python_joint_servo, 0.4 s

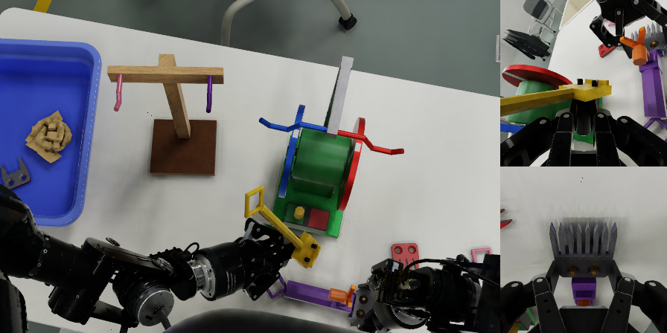R joints 62 -16 -33 73 -122 16 8, 254 -115 21, 2 28 -96, -100 2 -1, 62. L joints -46 20 21 -89 -13 10 -34, 301 20 122, 56 -70 -44, -71 -14 -69, 17. Camera 78 32 1034, 35 9 -93, 25 -97 0
right.servo_j([1.081, -0.274, -0.572, 1.274, -2.129, 0.271, 0.139])
right.gripper.move(0.062)
left.servo_j([-0.809, 0.349, 0.371, -1.558, -0.229, 0.170, -0.587])
left.gripper.move(0.017)

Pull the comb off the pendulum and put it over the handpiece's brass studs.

right.gripper.move(0.078)
left.gripper.move(0.000)
